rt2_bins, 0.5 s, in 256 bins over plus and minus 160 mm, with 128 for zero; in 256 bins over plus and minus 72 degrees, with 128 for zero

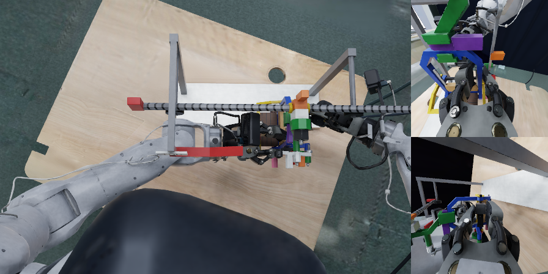R 478 -146 191, 16 91 -38, 20 -41 -89, 23. L 379 -115 201, 37 -93 3, -93 -37 0, 15. Camera 193 9 1092, 15 6 -99, 37 -93 0

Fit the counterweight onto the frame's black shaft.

0 125 126 128 128 128 128 255 128 128 128 128 128 128 255
